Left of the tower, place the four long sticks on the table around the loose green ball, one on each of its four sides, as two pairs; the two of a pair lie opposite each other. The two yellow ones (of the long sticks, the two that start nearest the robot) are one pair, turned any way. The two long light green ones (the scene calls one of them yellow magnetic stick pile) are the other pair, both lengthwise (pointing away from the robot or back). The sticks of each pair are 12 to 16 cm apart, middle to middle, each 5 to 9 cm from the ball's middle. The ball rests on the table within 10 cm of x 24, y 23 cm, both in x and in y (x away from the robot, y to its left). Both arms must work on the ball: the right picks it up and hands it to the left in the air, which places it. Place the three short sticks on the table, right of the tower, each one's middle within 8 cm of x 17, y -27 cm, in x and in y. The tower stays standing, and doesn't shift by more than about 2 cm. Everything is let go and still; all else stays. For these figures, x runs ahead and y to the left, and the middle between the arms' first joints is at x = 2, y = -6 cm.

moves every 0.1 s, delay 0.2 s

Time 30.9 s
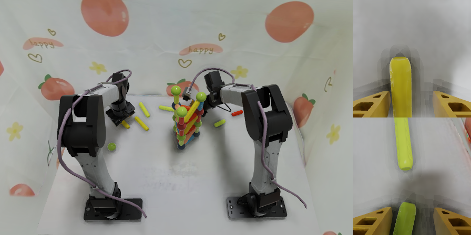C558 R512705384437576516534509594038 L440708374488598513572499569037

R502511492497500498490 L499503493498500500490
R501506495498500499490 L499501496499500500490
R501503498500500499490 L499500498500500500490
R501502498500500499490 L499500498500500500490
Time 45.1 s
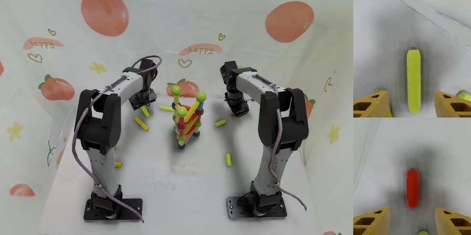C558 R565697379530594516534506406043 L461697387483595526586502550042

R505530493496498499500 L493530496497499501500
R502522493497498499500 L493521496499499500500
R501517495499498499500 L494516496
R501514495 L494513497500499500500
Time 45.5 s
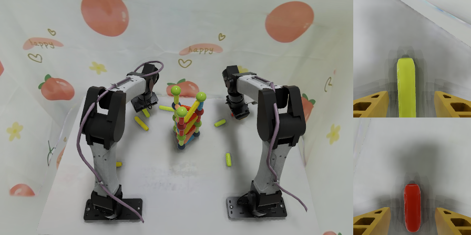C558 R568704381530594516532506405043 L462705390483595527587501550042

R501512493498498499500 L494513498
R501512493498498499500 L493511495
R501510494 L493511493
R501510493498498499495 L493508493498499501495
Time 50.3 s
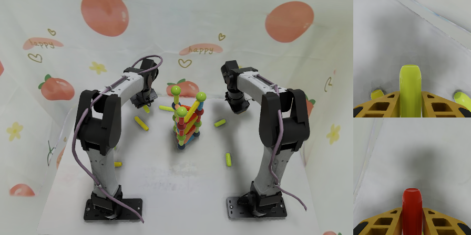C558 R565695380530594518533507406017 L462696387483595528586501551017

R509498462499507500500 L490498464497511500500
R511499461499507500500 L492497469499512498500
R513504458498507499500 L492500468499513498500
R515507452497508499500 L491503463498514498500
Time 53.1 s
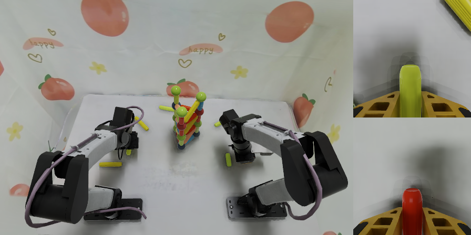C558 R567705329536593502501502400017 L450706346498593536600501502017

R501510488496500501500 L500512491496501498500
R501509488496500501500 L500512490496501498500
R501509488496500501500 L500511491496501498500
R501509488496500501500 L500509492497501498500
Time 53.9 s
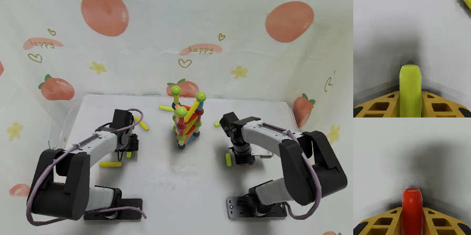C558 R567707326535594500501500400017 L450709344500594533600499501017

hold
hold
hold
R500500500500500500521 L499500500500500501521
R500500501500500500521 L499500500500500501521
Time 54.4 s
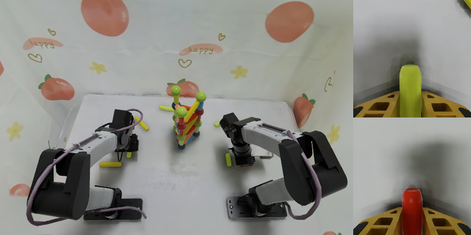C558 R567708326535594499501499400017 L450709344501595533600499501017

R500500500500500500512 L499500499500500501512
hold
hold
hold
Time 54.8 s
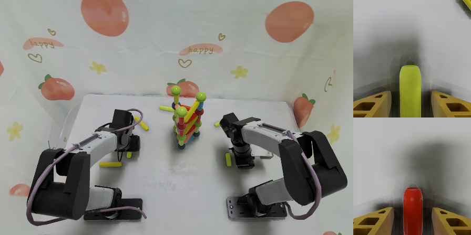C558 R567708326535594499501499400037 L450709344501594533600499501037

R498496506502500501500 L501488506503500500500
R496493511505500502500 L502475513506500499500
R496483513505499502500 L506465518508507498513
R496472514505498503500 L511456527511514497513
R493462523505494506506 L517463524507521496507
R491458530505490509506 L521474516502525496500
R491467528498488509500 L526482519502527495500
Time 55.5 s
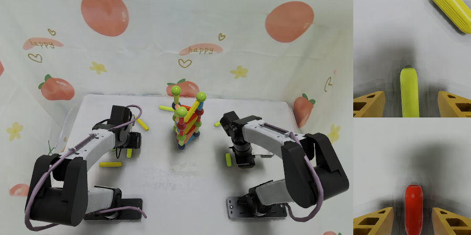C558 R567704327534594500502499400038 L451702346503594535600499494049

R492477521492486508500 L528486526503528494500
R490490526491485509500 L531487533506528493500
R487498534493485510500 L533487537508528492500
R484498541498486511500 L533487538510528491500
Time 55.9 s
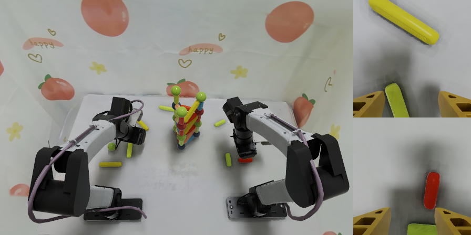C558 R564696333527596499513495401042 L457700351515594532595495470050

R482497545501486512500 L532487537510527491500
R485495538502490510500 L527487529508522493500
R484494538503490509500 L526487529509521493500
R482493541504490510500 L526487531510521493500
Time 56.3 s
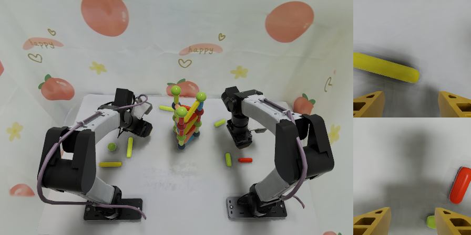C558 R559697344518598496527491404042 L464700361529590532584492447050

R483492541505491509500 L525487531509519493500
R482491541504490510500 L527486534510521493500
R482491540503490509500 L529485537512521493500
R484492536503491508500 L526485533511519493500
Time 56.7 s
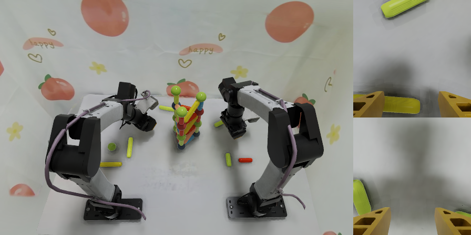C558 R554697354510599499537495407042 L469699369538587530573492432050

R488493528502494506500 L524486528510517493500
R491493521502496505500 L523486525509516494500
R492492519502497504500 L522487524509515494500
R493492516501498503500 L520487521508513495500
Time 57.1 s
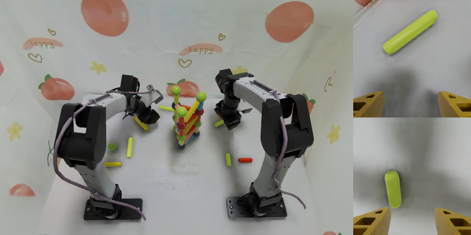C558 R549697363503600501545500411042 L474698378547583530561495421050

R495493515501498503500 L519488518507511495500
R496494514501499503500 L517488515506510495500
R497493511 L517490512504510495500
R497493508500500501500 L518491511503511495500
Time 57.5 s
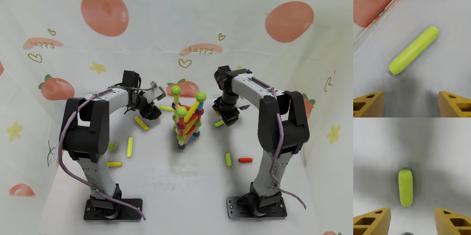C558 R547697367501600501546500411042 L477698383551581530553498415050

R498493507499500501500 L518493509502512496500
R498494508499500501500 L519494508501513496500
R498494508 L517493507502511496500
R498494508 L515491506503508495500
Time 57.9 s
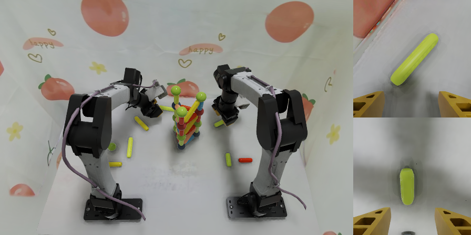C558 R547696367501600499547498412042 L479698385554580526546498411050

R498494507 L513490504502506496500
R498494507 L512490504502504496500
R499495506 L512491504502504496500
R500497503 L511491504501503496500
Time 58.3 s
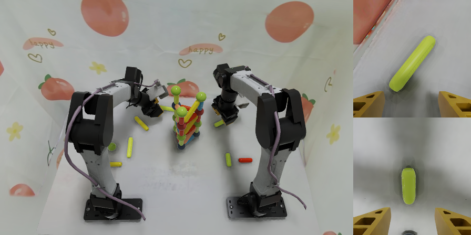C558 R546696368501600498547498412042 L480699386556579523541498409050

L510493503501503497500
L506496501
L503499500
hold
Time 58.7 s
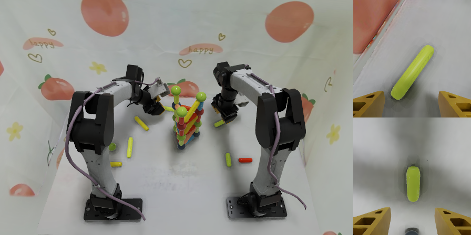C558 R546695369500600499547499412042 L483697387559577523538498408050

hold
hold
hold
R502507493497501499500 L504507497497500501500
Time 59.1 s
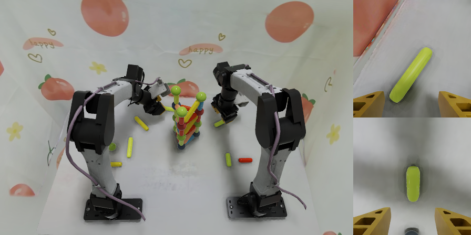C558 R546695369500600499547499412042 L483696387560577522538498407050

R504515486494501498500 L508514494495499501500
R504526486494501498500 L514524496495499501500
R504537487494501498500 L516530500495498502500
R504536490496501498500 L511529503497497502500
R503530492497501498500 L505524505499496502500
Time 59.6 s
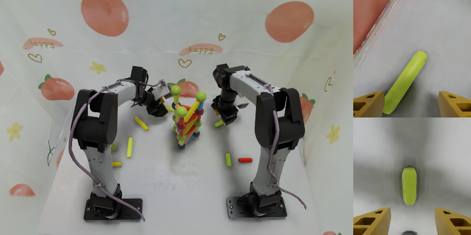C558 R546698367501600497547497412042 L487701386560578519535495407050

R503520495499501499500 L499514507501496501500
R503516497500501499500 L497513504501496501500
R502514497500501499500 L497510503501497501500
R502513497500501499500 L497509502501497501500
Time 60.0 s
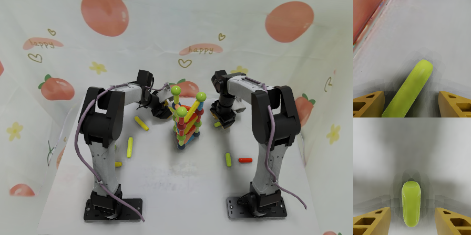C558 R546705368500600497547497412042 L491706388561577520535496407050

R503511494 L496510499499497502500
R503510492 L495510497498497502500
R503509491498501499495 L495510495497497502495
R504509491498501499495 L495510496498497502495
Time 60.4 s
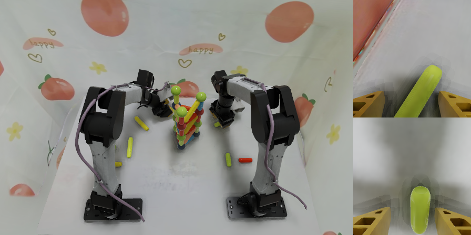C558 R545707370500600500547500412042 L491706390561576522536499407050

R504508491498501499490 L495510496498497502490
R503508491498501499490 L495510495498497502490
R502505494499501499490 L496509495497497502490
R502502497499501499490 L497505497498498501490
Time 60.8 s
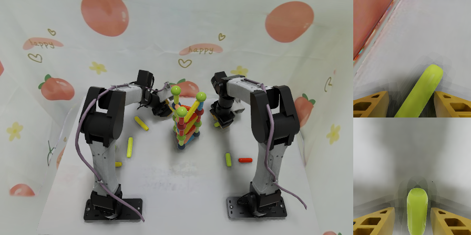C558 R546708369500600499547499412032 L491707390561576523536499407040

R502501498500501499490 L498504497498499501490
R501501498499500499490 L499503498499500501490
R502500497499500499491 L499501499500500500490
R502500497499500499491 L499501499500500500490
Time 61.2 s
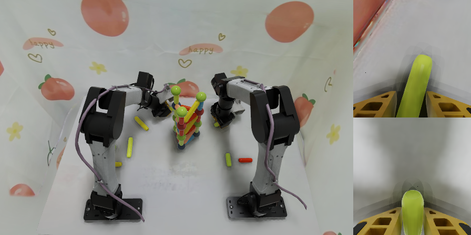C558 R546709368500600499547499412018 L490708389559577523538498408025

R501501498500500499495 L500501499499500500490
R501501498500500499495 L500501499500500500491
R502501498500500499495 L500500499500500500495
R502500498499500499505 L500501499500500500495
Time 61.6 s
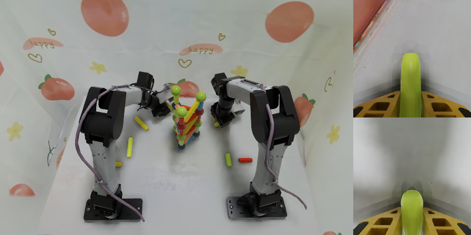C558 R546709368500600499547499412017 L490709389559577523538498408017

R500494505502500500500 L500490504503500499495
R498488512506500501500 L501480510506500499505
R498474513506500501500 L493467507506500499500
R498461513506500501500 L486454505506500499500
R497459514506500501500 L486453503506500499500
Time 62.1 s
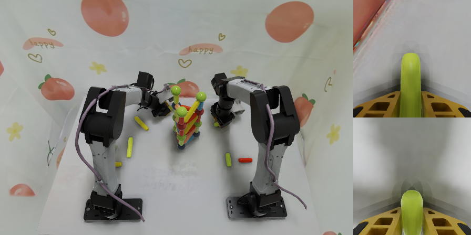C558 R546709368500600498547498412017 L490709389559577522538498408017

R494461520509500503500 L489455509509501498500
R495468516508500503500 L492462509509501498500
R495472512506500503500 L494468507507502498500
R495473512506500502500 L494468506506502498500
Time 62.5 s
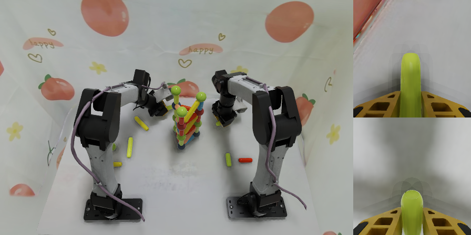C558 R547704366503600495547494412017 L487704386558579520539494408017

R494472514507500503500 L494467506506501498500
R494473516508500503500 L496465510509501497500
R494475517509500503500 L498465513510501496500
R494477518509500503500 L499467513510501497500
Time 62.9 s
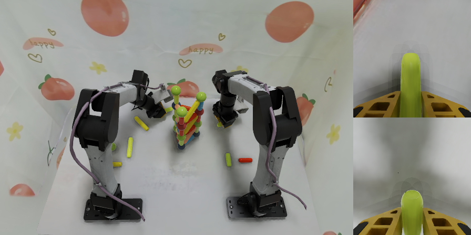C558 R548702364504600491546490412017 L485704383557581516539491408017

R494477518509500504500 L499470512509502497500
R494478518509500504500 L500470512509502497500
R493478517509500504500 L500470512509501497500
R494481514507500503500 L500472512508501497500
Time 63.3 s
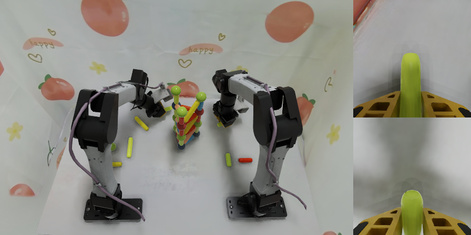C558 R548701365504600492546491412017 L485703383557580517539492408017

R496489508504500502500 L501480509506501497500
R497497503 L501491505503501498500
R498501500
hold
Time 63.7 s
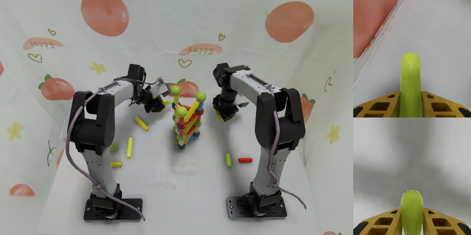C558 R547696369502600499547499411017 L484696386559577522538498407017

hold
L500502501
L500502501
L500502501
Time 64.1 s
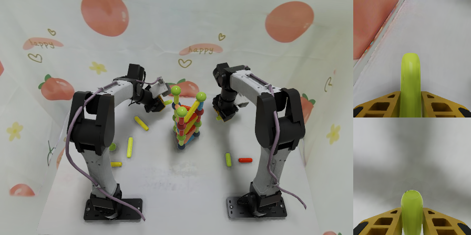C558 R546696369501600499546499411017 L485695386560577522537498407017

L500502500
L500502500
L500502500
L500502500
R503501490498497500500 L493504491497497501500
R506501481496494500500 L486506482494494501500
R509501470496489500500 L475507474494488501500
R512500461497484500500 L467504469495484502500
R512499465498484500500 L468500473496484502500
R513501466499483500500 L467500475497483502500
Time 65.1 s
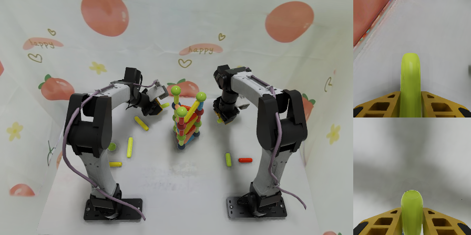C558 R547696364501600497551496414017 L480697382559578523543495410017

R513504466499481500500 L465503473498481502500
R512506468498482500500 L467505473497482502500
R510506468499481500500 L465504474497481502500
R509507466500480501500 L463504475499480502500
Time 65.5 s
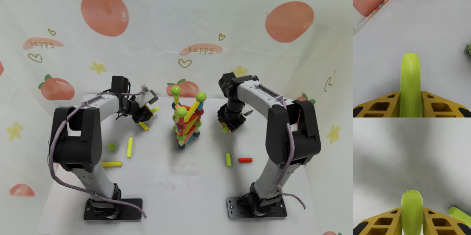C558 R551695353501600496563496423017 L470695375554578533557495418017

R508507468499482500500 L467505477498482502500
R506505471501482501500 L466504477499482501500
R505505473503481501500 L464504476499481501500
R504504475503482501500 L467505477499482501500
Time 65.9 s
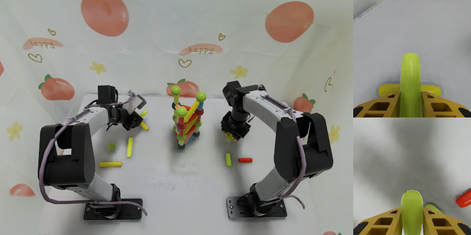C558 R553695345501600496575497434017 L459694369547577543571497430017

R503503474503481500500 L467503478500482502500
R503504472502480500500 L464504478500481502500
R503504473501482500500 L466504479500482502500
R502504471501481500500 L466505478500482501500
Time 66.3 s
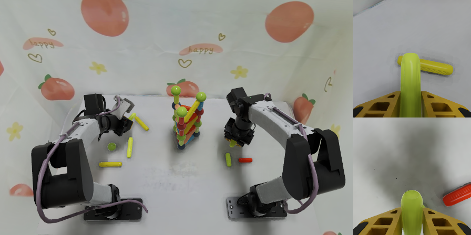C558 R555694338500600501584501446017 L448693364538576553582499443017

R502505466500480499500 L465507475499482501500
R502506466499481499500 L467508475498483501500
R502508465498480499500 L468510473497483500500
R503512463497480498500 L469515469495483499500
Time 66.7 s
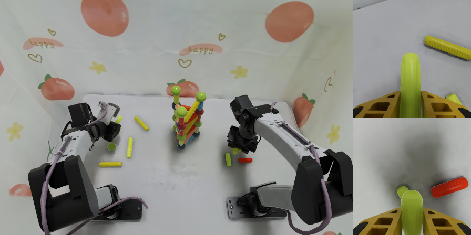C558 R556693331498600506592504460017 L436691358526574562592502460017

R503512463497481498500 L472517468494484499500
R505517460494481498500 L478523466493485497500
R507522458491481497500 L482529463491485496500
R508525456489481497500 L486533461490486494500
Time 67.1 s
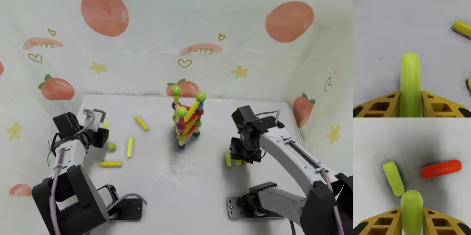C558 R557694321498600505597503475017 L424692351514574566597502477017

R506520466492485497500 L493526470491490495500
R504521477494488498500 L497526480494493497500
R504523483495490499500 L499528486496494499500
R504525485495490499500 L500532486495493498500
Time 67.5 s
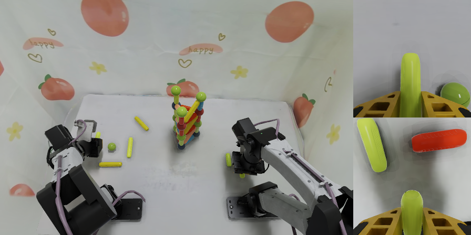C558 R559698311501600498599499489017 L418698343508578563600496492017

R503523486495491499500 L501532484493492497500
R503520487495492499500 L501529484493492496500
R502516491497494499500 L500523488495494498500
R501514495499495499500 L500519491496495499500
